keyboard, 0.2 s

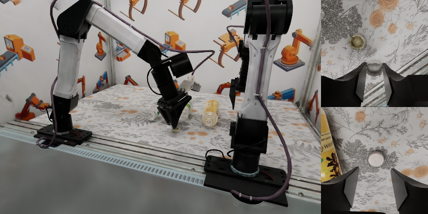R 333 284 787, 10 94 32, 95 1 -32, 62. L 45 301 668, 40 91 11, 50 -12 -86, 31. Camera 358, 0 34 94, 100 0 0

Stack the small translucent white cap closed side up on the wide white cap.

R> a26 r25 s3 i12 q5 j2 x1 L> d3 r20 w20 k9 q6 l8 x6
